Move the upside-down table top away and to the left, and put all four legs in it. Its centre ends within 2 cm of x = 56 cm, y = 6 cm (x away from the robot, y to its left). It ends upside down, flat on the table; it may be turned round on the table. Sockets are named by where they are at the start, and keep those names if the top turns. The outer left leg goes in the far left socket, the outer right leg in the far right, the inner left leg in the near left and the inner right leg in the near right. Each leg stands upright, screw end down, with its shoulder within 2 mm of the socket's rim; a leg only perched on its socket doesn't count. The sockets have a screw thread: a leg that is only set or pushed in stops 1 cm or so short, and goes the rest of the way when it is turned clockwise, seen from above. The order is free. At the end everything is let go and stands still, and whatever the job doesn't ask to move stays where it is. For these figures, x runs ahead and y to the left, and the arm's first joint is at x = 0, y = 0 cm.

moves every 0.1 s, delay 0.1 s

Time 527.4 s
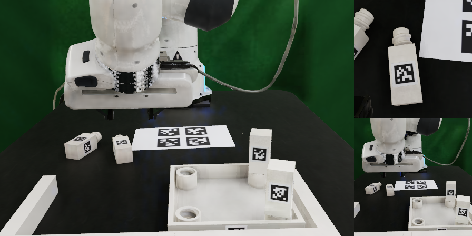C519 R476549400489578562599504513061e514422445

R488510498509492499500
R489510498508493500500
R490510498508493499500
R490510498508493499500
R492508497507496500500
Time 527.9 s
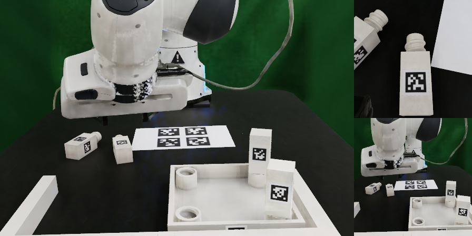C519 R473551402484574565597501523061e514424443

R494507496505498501500
R495505495504499501500
R496504494504500501500
R496504494504500501500
R496504494504500501500
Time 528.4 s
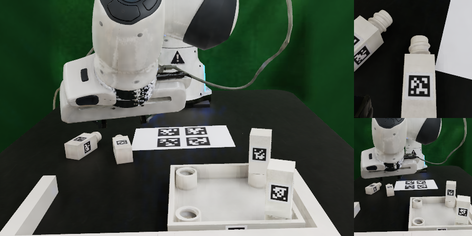C519 R473552402483573567597500525061e515426442

R496504495503500501500
R497504496
R498503498
hold
hold
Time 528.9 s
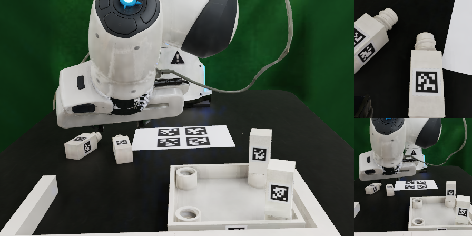C519 R471554401481570569597501525061e515428439

R501498501
R501498501
R501498501
R501498501
R501498501
R501498501
R501498501
R501498501
R501508507
R501518513500502499500
R500526517
R499532517
R498533514498502500500
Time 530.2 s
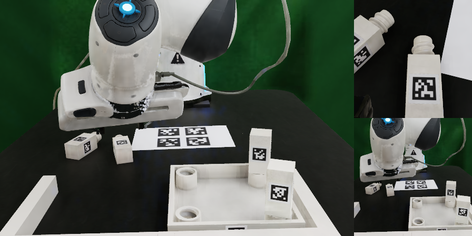C519 R471556404483570570597499524061e515429438

R499529511
R499526508
R499522506
R499521505
R499520506
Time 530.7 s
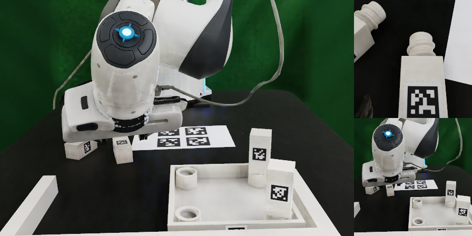C519 R471562407483570570597500523061e515432436

R499518505
R498518505
R498518505
R498517504
R499515504
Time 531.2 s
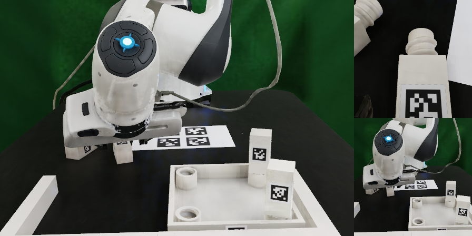C519 R471565408483570570597500523061e515433435

R499513503
R499512502
R499511502
R499511502
R499510502
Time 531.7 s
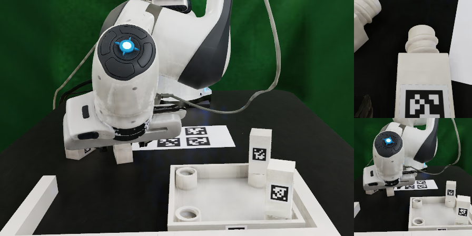C519 R471567408484571569597500523061e515434435

R500507502
R500504500
hold
hold
R500498499
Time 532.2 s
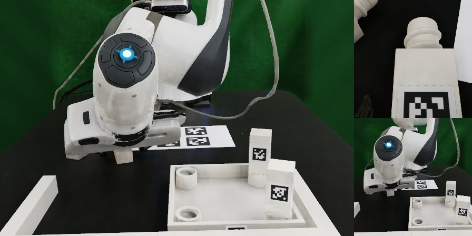C519 R470569409484571569597500523061e516435434

R500498499
R500498499
R500498499
R500498499
R500498499
R500498499
R500498499
R500498499500500500460
R500498499500500500460
R500498499500500500460
R500498500500500500471
R500498500501500500471
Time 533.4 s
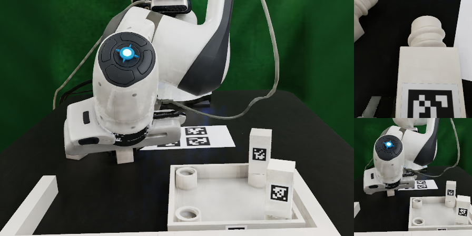C519 R471569409484571568597500523030e516435434

R500499501501500500471
R500495501
R500492501
R501486500499497496490
R502480499498494493490
R504476499496489488490
R506473500494486484490
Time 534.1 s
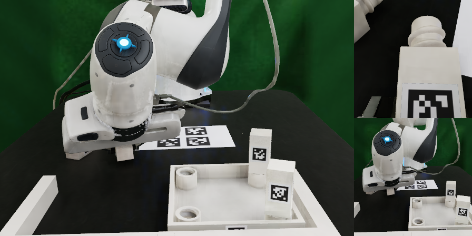C519 R471565406485574566596495527030e514431437

R507473500493483482490
R507474499491482481490
R507476498491482480490
R509479497490481480490
R511481495490481480490
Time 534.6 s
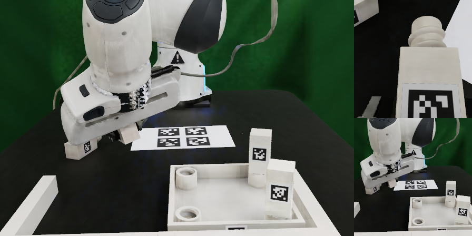C519 R474556403492582557585476547030e510422444

R513482494490481480490
R515484493490481479490
R516485492490482479490
R517487491490483479490
R517488490490483479490
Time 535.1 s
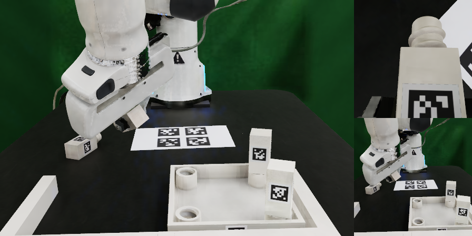C519 R478550398502589546563463568030e504416451

R518490489490482479490
R518491488490482479490
R518492487490482479490
R518492485491483479490
R518493483491483479490
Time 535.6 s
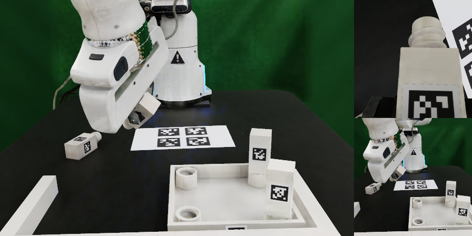C519 R484545393517591538535458584030e500414454

R518493482491482479490
R519494482492482479490
R519494482493482479490
R519496482493482479490
R519499481493482479490
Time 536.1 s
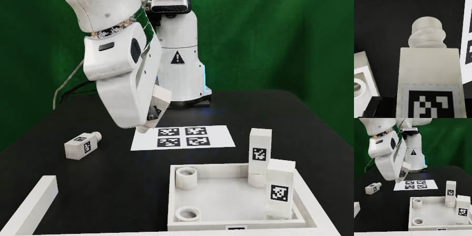C519 R490541387533589532505464593030e498414454

R518503480493482479490
R518507479493482479490
R518511479494481479490
R518514479494481479490
R514514483496487484490
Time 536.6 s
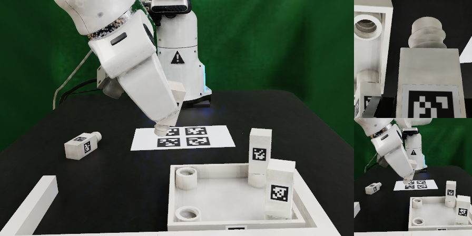C519 R496539381547582532476478594030e496416451

R512517485497488485490
R511518487497489486490
R510518488497489486490
R508516490498492490490
R507516492499493491490
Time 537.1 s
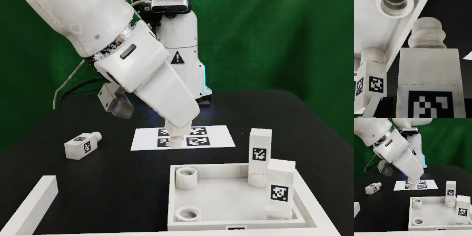C519 R499542377555576533460489591030e494421445

R507516493499493490490
R507516494499492489490e488519482
R506515495499494491490
R504516496500494492490
R503515497500494493490
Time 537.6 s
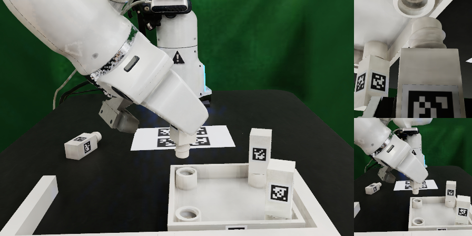C519 R500545376559573535453496588030e492424442

R504513498500496494490
R504511498501497496490
R505510498502498497490
R505508498502499497490
R504508498502499498490
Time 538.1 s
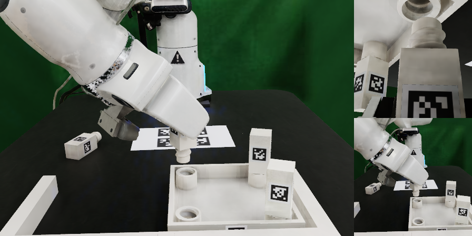C519 R500546376560571537450499586030e491426440

R503508499
R502506499
R501504500
R500500500
hold
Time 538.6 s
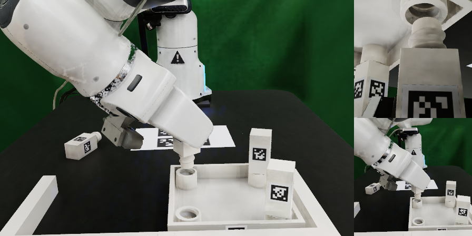C519 R501549376561569538449498586030e490428438

R500497500
R500498500
R500498501
R500498501
R500498501
R500499501
R500499501
R500498501
R500500499
R499501497
R499503497
R499504497
R499505498
R499506498
R499508498
R499509498
R499510498
R499511498
R500512499
R500513499
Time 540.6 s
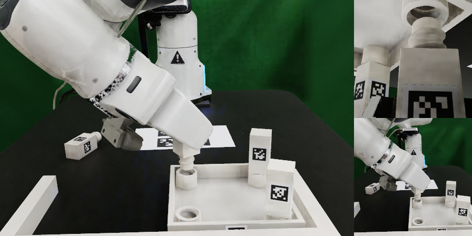C519 R501549375561569538449498586030e490428438

R500514498
R500515498
R500515497
R499515496
R499514496
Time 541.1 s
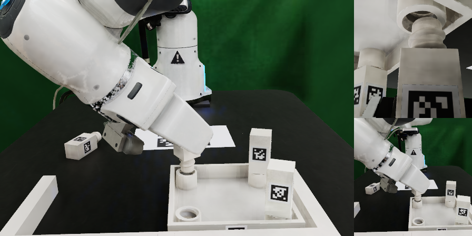C519 R501550376562569539449497586030e490429437

R499515496
R499515496
R499515496
R499515496
R499515496
R499515496
R499515496
R499515496
R500510498
R499506498
hold
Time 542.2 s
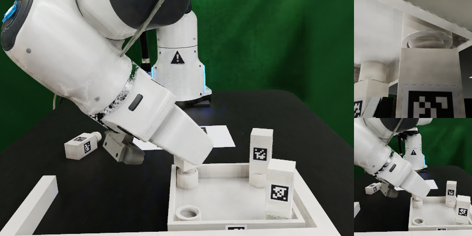C519 R501554375561569538449498586030e490431435

R499499499
R499499499
R499498499
R499499499
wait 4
R500499500500500500514
R500499500500500500511
